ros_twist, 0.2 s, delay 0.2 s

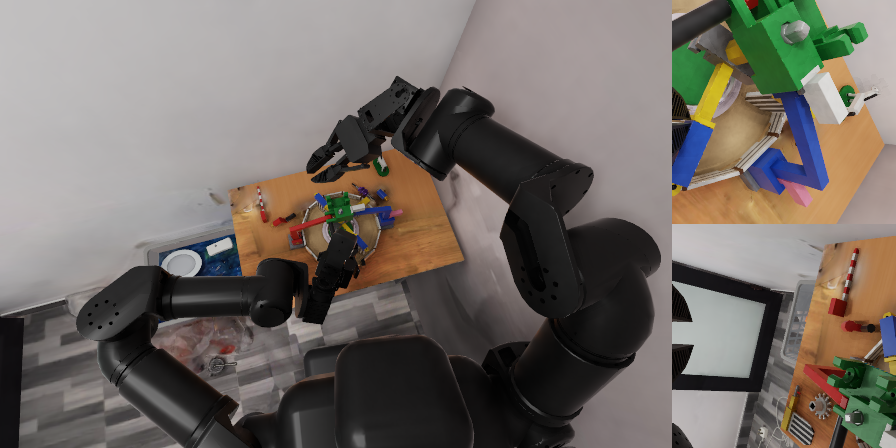R 470 55 322, -12 75 -65, -95 -29 -15, 14. L 362 -6 107, 59 -40 -70, -56 -83 -1, 2. Camera 163 52 908, 31 -4 -95, -15 -99 -1

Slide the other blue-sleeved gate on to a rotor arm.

right_twist: {linear: {x: 0.000, y: 0.000, z: 0.000}, angular: {x: 0.00, y: 0.00, z: 0.00}}
right_gripper: {position: 0.015}
left_twist: {linear: {x: 0.025, y: -0.052, z: 0.000}, angular: {x: -0.01, y: 0.02, z: 0.18}}
left_gripper: {position: 0.001}
